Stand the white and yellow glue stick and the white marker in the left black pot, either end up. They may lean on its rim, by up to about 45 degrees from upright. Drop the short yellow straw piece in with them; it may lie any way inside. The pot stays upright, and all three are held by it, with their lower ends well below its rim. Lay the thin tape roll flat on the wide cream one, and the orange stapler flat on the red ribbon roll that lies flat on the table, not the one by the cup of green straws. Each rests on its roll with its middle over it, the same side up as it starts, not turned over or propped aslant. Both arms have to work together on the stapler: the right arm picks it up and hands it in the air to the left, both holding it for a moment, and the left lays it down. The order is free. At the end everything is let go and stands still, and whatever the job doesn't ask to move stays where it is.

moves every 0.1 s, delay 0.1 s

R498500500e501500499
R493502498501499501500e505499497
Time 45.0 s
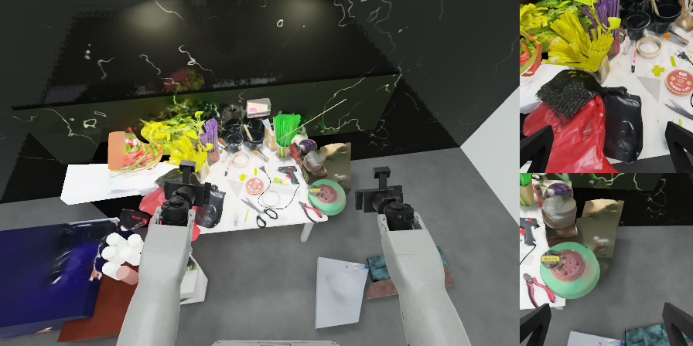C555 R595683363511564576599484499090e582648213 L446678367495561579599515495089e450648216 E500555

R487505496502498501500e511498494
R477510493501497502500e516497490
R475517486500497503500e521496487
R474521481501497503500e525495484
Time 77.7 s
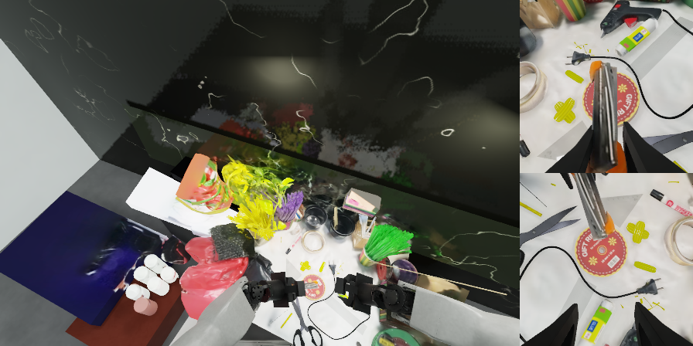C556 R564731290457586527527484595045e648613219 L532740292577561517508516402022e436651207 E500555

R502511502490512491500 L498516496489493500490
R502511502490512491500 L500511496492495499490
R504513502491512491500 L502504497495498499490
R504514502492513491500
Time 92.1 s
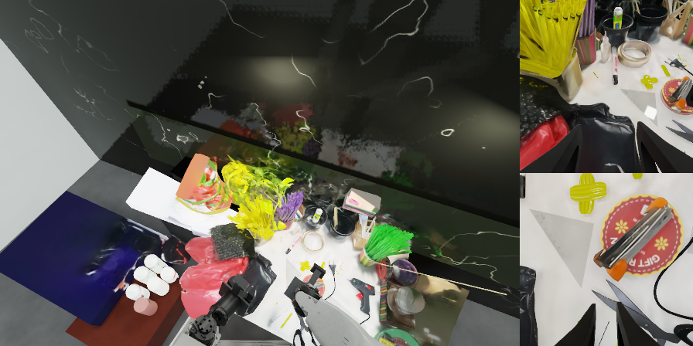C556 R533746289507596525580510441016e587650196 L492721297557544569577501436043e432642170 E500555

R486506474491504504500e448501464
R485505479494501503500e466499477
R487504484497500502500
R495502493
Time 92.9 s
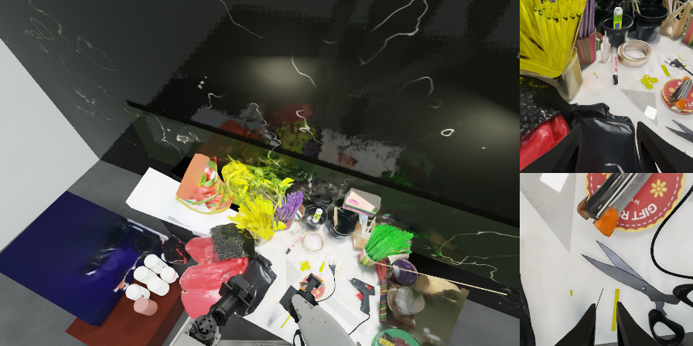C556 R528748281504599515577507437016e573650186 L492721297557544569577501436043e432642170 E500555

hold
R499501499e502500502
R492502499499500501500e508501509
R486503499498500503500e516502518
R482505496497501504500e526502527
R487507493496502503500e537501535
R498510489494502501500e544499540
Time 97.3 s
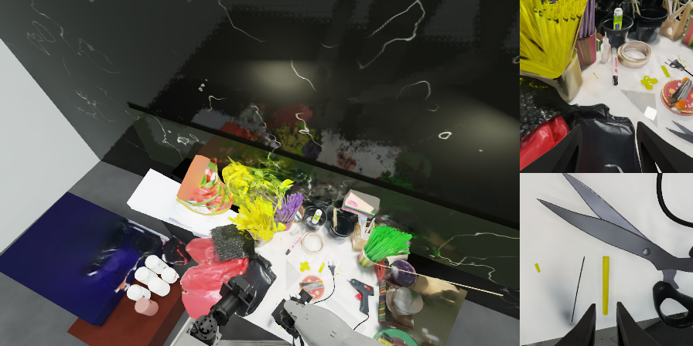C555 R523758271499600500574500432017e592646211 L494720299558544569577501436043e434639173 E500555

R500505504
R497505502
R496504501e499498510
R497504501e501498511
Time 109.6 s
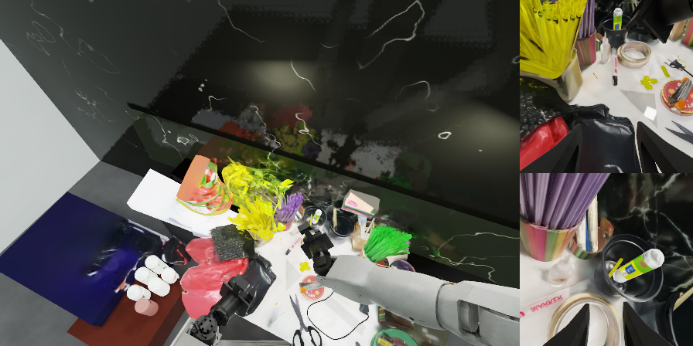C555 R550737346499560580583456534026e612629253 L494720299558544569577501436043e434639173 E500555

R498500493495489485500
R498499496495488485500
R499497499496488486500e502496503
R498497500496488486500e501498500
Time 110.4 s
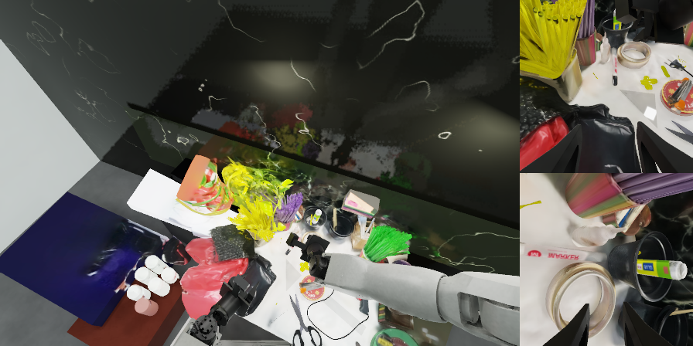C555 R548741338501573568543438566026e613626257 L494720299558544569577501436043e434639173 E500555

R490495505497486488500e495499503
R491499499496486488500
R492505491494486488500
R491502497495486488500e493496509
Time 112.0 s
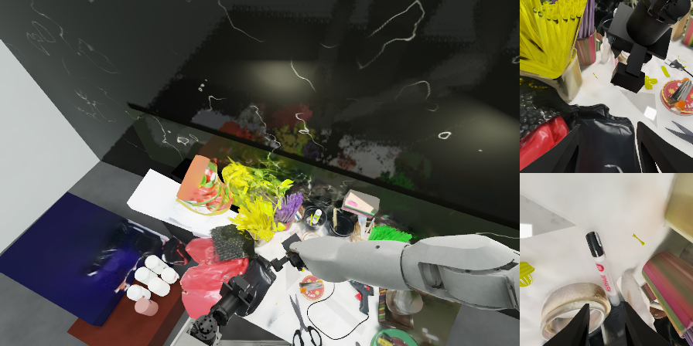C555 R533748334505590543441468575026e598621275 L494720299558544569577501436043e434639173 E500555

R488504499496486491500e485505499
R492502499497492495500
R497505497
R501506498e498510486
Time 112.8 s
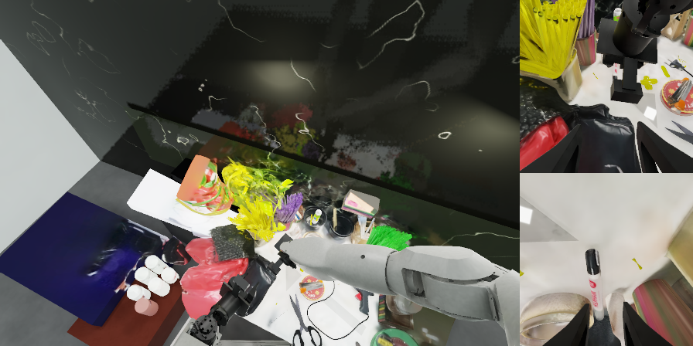C555 R530752334508592539427478565026e592627270 L494720299558544569577501436043e434639173 E500555

R499503500e496507488
R497500500e498506490
R500501496
R504503493
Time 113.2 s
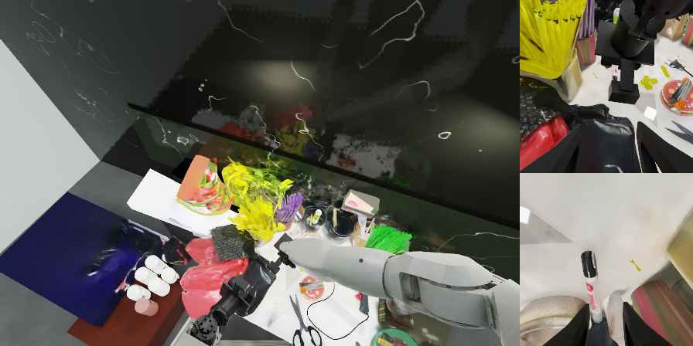C555 R529753335507591540427478565026e590629268 L494720299558544569577501436043e434639173 E500555

R502500497
R502499500
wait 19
R499504499496499499500
R499510499493499497500
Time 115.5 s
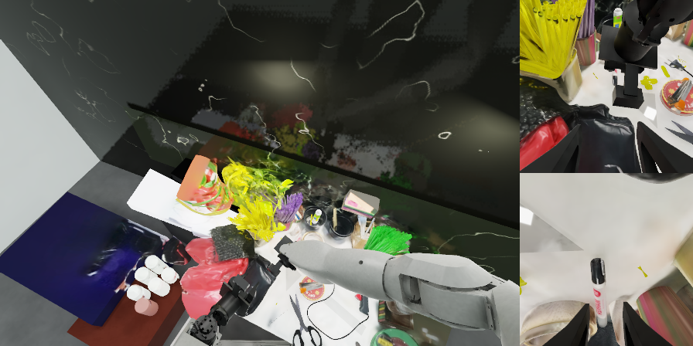C555 R529754333508592538427479565026e589630267 L494720299558544569577501436043e434639173 E500555

R498515500493499496500
R489515500494498498500e468512489
R487513499496498500500e472513484
R492515492
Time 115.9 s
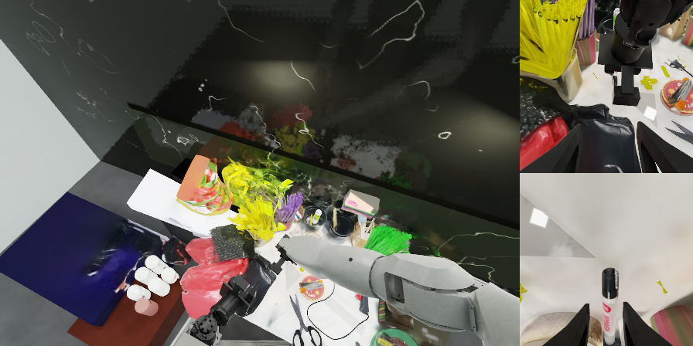C555 R531759336511595530425488565026e582632267 L494720299558544569577501436043e434639173 E500555

R496511488
R498503495
R496497501501500500474
R497497503501500500474
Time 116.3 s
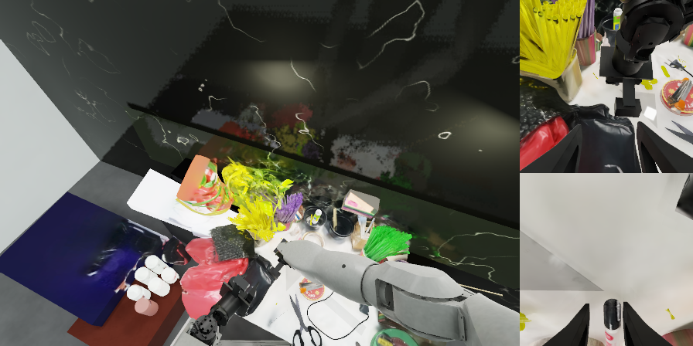C555 R530764332512595528425490565021e578634263 L494720299558544569577501436043e434639173 E500555

R497497502501500500486
R498497501500500500487
R498497501500500500487
R497490500
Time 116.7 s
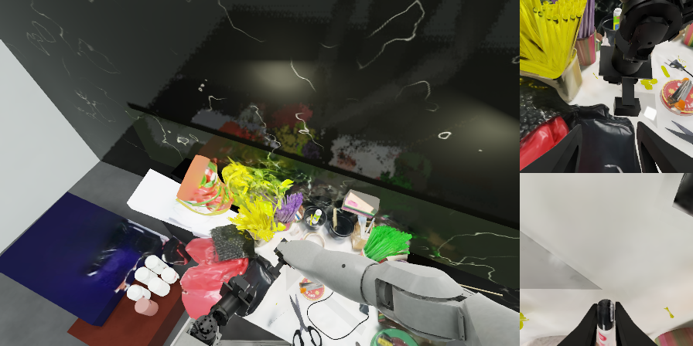C555 R530764332512595528425490565014e579634264 L494720299558544569577501436043e434639173 E500555

R495482498
R491475496
R495474494e523497496
R497472493501501500490e525498493
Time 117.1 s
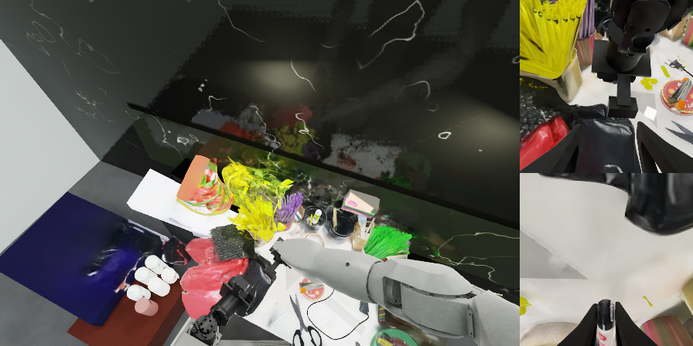C555 R525757331511595528425490565014e583633264 L494720299558544569577501436043e434639173 E500555

R496473487501503502490
R504479486502508505490
R512483491504513508490
R521487494505515508490
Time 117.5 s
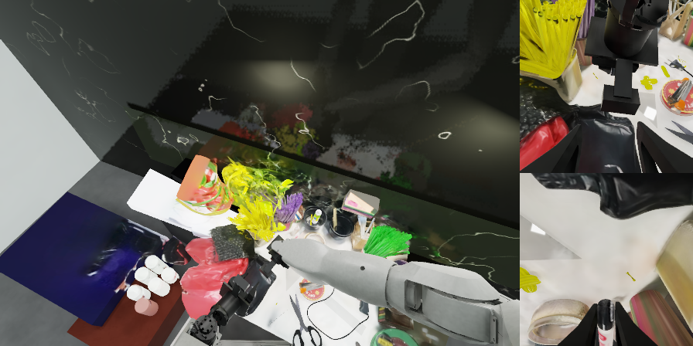C555 R522746329508595531431483570014e592632261 L494720299558544569577501436043e434639173 E500555

R525490494505515508490
R522492492504516509490
R519492491504516509490
R518491491504515509490
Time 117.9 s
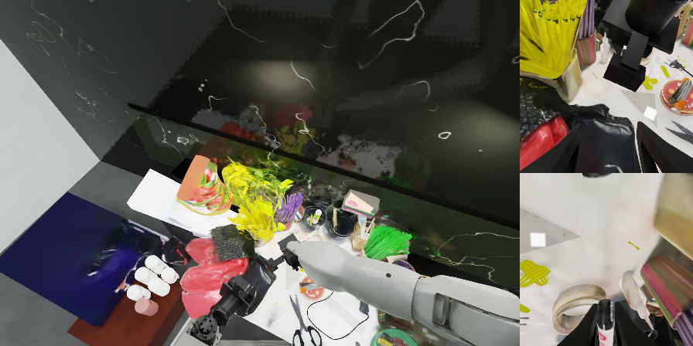C555 R530741330504592538452468582014e602633253 L494720299558544569577501436043e434639173 E500555

R518491490504515509490
R519491491504515509490
R519491491504515509490
R518492490504515509490
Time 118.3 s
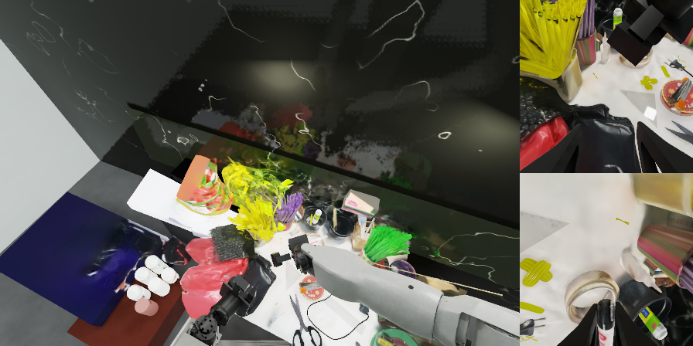C555 R536736329500589545476456587014e609635243 L494720299558544569577501436043e434639173 E500555

R517492490504515510490
R515493489504514510490
R515493489503514510490
R514494489503514511490
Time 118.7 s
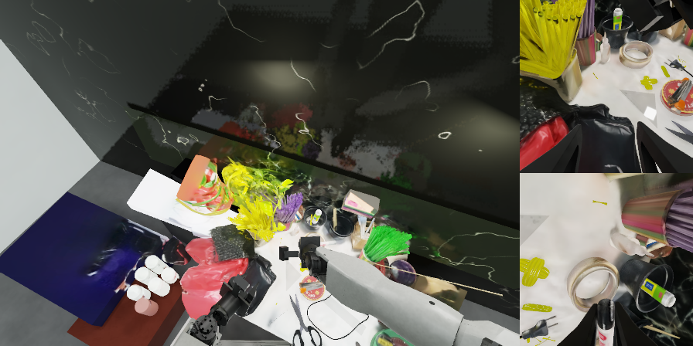C555 R542731329497585553502448585014e612637232 L494720299558544569577501436043e434639173 E500555

R513493491503514511490
R512493491502514511490
R510493491502513512490e494505464
R508493493503513513490e492505465
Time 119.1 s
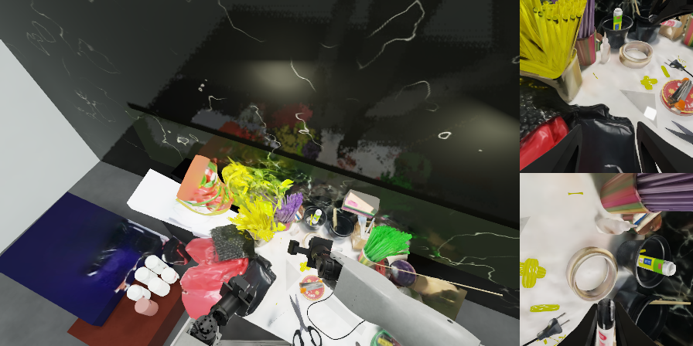C555 R548727329496581558529445579014e612639220 L494720299558544569577501436043e434639173 E500555

R504494491503513514490
R500496489502512514490
R502494492503512514490
R504493495503512514490
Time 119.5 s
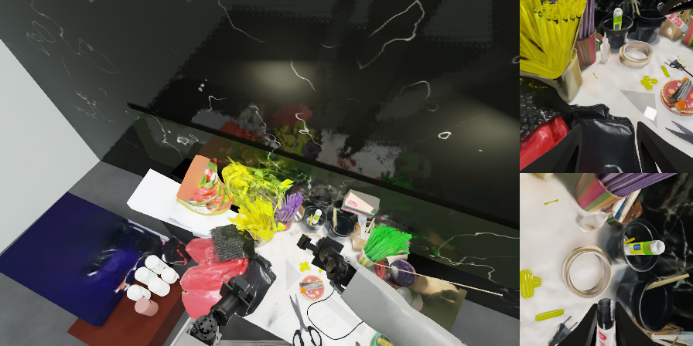C555 R553724329493577564553448567014e609641208 L494720299558544569577501436043e434639173 E500555

R504492496503512514490
R503492497502512515490
R501493497502512515490
R502493498503511515490
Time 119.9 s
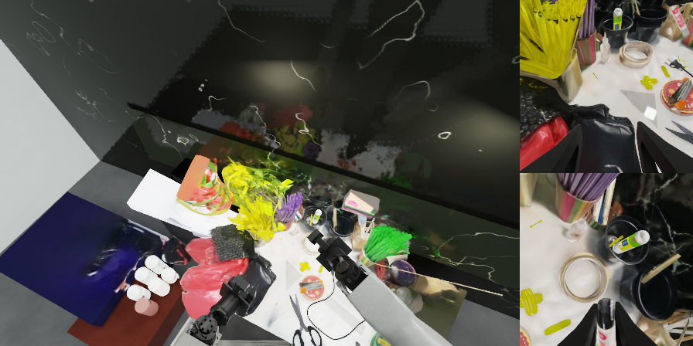C555 R556721329490571569573458553014e604642200 L494720299558544569577501436043e434639173 E500555

R502493498503511515490
R502493498503512515490
R502492499503512515490
R501492499503511516490e488500487
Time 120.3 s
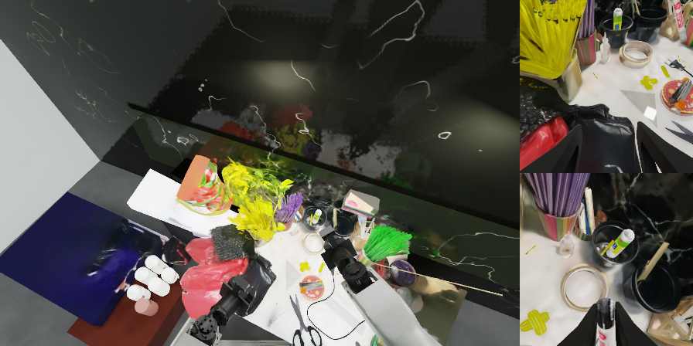C555 R559718330488565575589473538014e598643193 L494720299558544569577501436043e434639173 E500555

R502492499503511515490e489499488
R505492501503511514490
R505491502503511514490
R499493500503508511490
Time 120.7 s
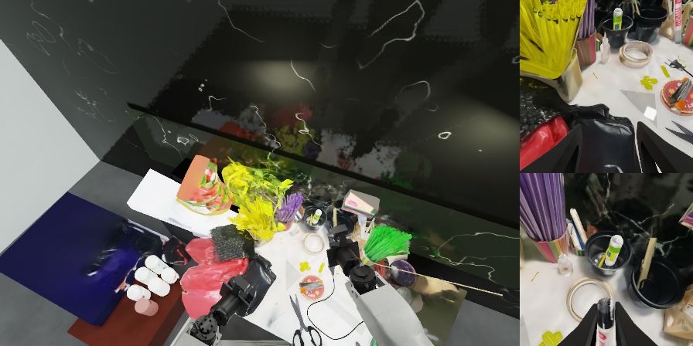C555 R562715331488559580597491521014e593644189 L494720299558544569577501436043e434639173 E500555

R498495498502506508490
R498497498501503504490
R498498498
R500497500
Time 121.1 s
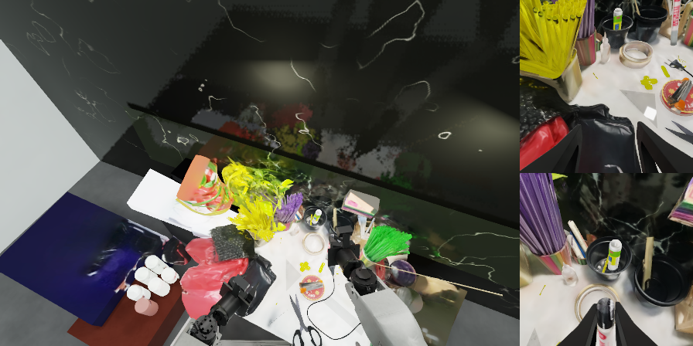C555 R562714331488556582599500514014e589644187 L494720299558544569577501436043e434639173 E500555

R500497500
R500497500
R500498500
R500498500
hold
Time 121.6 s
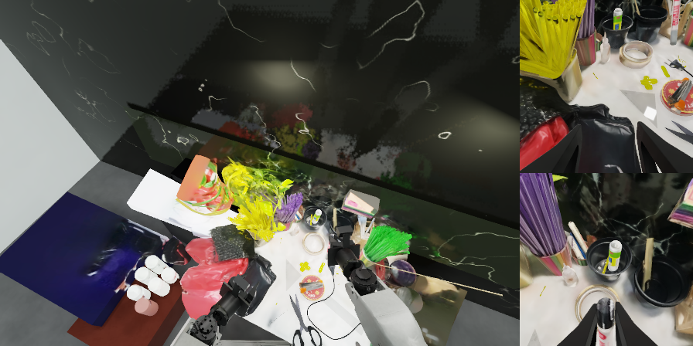C555 R562714331488556582599500514014e589644187 L494720299558544569577501436043e434639173 E500555

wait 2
R498498506503500501490
R497497512507500501490
R495496521512500502490
R493495528516500503490
R490495532518499503490
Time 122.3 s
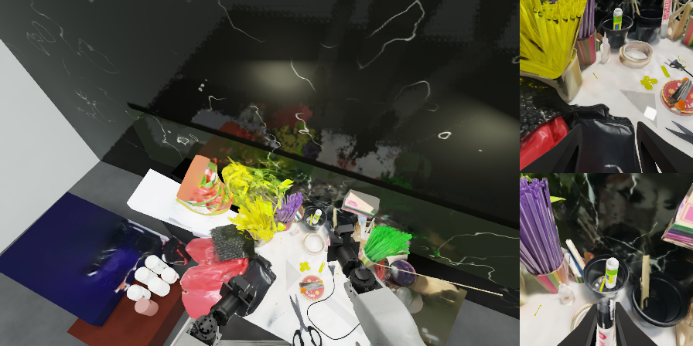C555 R562712337488544589599500513014e587645190 L494720299558544569577501436043e434639173 E500555

R489495533518499503490
R489495533518500503490
R490495533518500503490
R491509525513500502490e488502540
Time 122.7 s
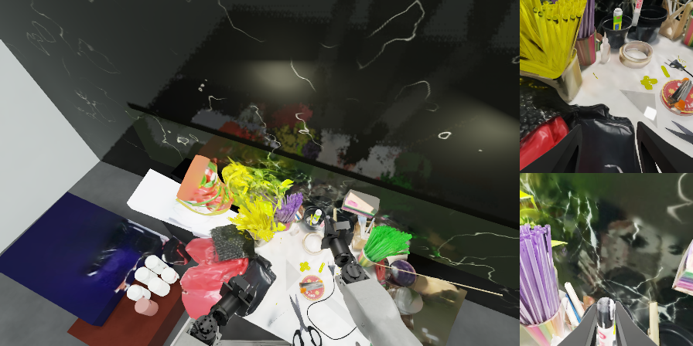C555 R560710349487518598599500513014e582648202 L494720299558544569577501436043e434639173 E500555

R493521518508500502490e488500539
R498528510503500500490
R502530505
R499527502
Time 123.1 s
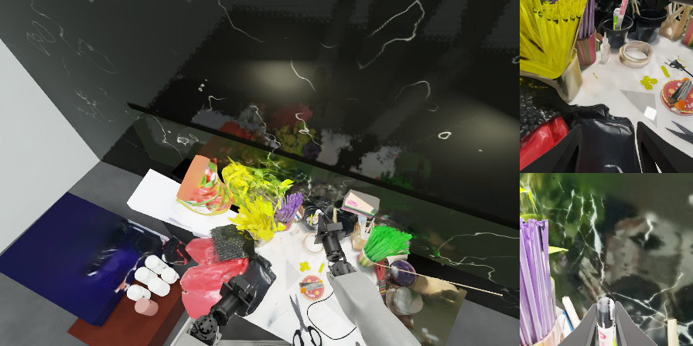C555 R557719355486507599599499514014e577649215 L494720299558544569577501436043e434639173 E500555

R497524501
R496516502
R495511503
R497504503
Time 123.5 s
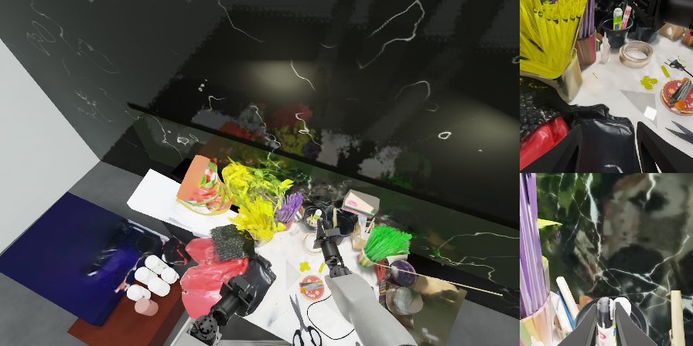C555 R558728354487507599599499513014e573648222 L494720299558544569577501436043e434639173 E500555

R498500502
R498498501500499501515
R498499500500499501515
R499499500500500500513
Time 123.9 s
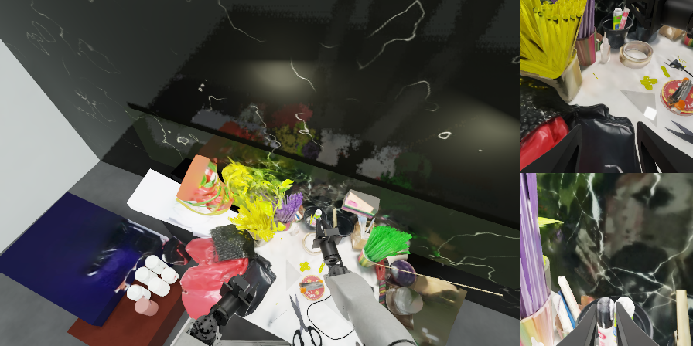C555 R557729355486507599599500514021e572648224 L494720299558544569577501436043e434639173 E500555

hold
hold
hold
hold
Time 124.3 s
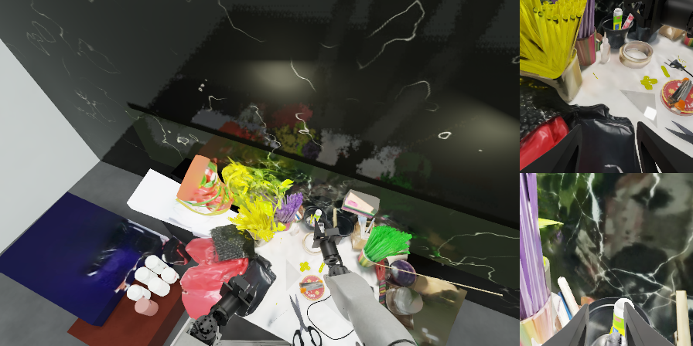C555 R557729355486507599599500514028e573648224 L494720299558544569577501436043e434639173 E500555

R501497491
R503495481
R506494470
R511497463
R512495459495499498500
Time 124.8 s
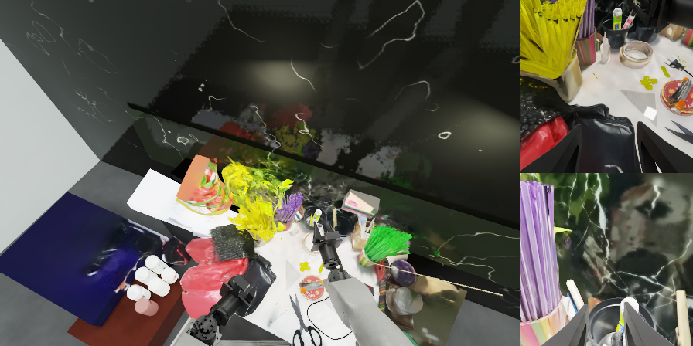C555 R556726349486506599599501514028e575649216 L494720299558544569577501436043e434639173 E500555

R510493459492498498500
R508489466494498498500
R509490467492499497500
R508488466490498497500
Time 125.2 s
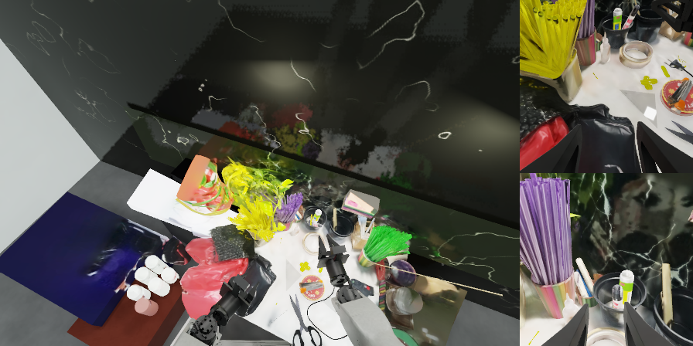C555 R558724335484516597599501516028e582647198 L494720299558544569577501436043e434639173 E500555

R508485463490498497500e534484461
R509491460489498497500e535482463
R510493459489497497500
R508493460489497497500
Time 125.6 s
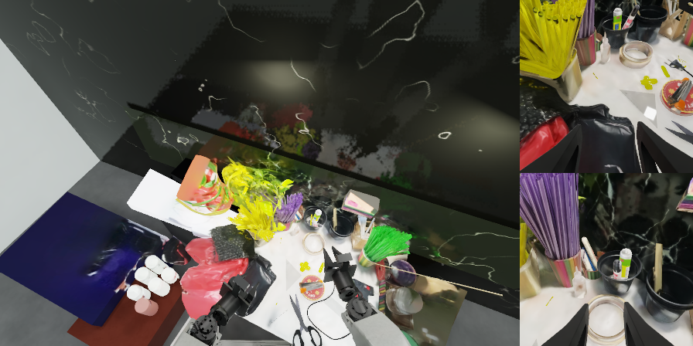C555 R559720321482531594598500519028e592643184 L494720299558544569577501436043e434639173 E500555

R505495475493498498500
R506496479494498498500
R506496480494499498500
R506493479494499498500
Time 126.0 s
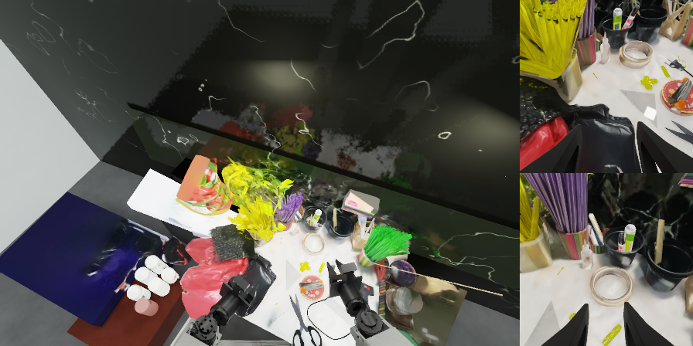C555 R560719311480541589598500522028e598638175 L494720299558544569577501436043e434639173 E500555

R506498479494499499500e517487488
R505499483495499499500e515489492
R506498490497499498500
R503496493
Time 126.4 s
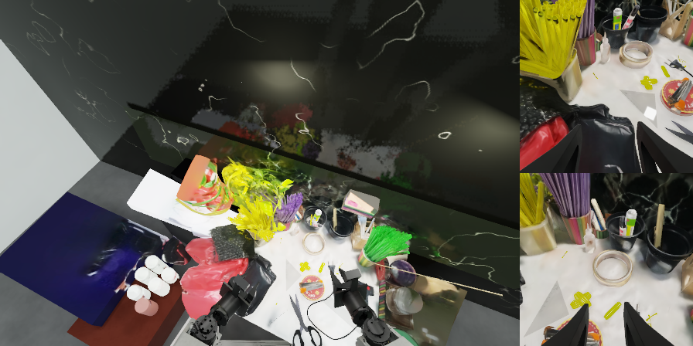C555 R562719304480548585597500523028e603635170 L494720299558544569577501436043e434639173 E500555

R502497493498499500500
R503498491497499499500
R504498490497499499500
R503497491498499499500
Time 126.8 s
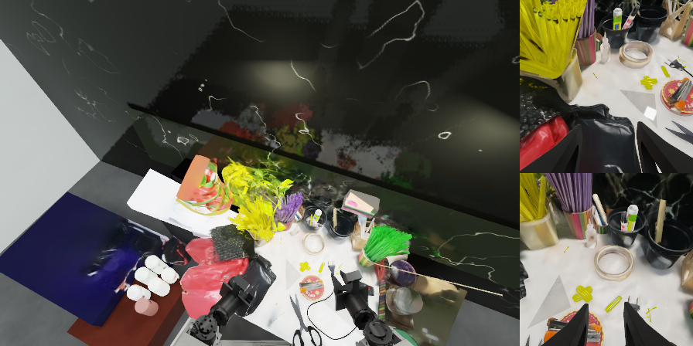C555 R562718301479551584597500524028e605633169 L494720299558544569577501436043e434639173 E500555

R503498492498500499500
R503498496
R502498498
R502498500
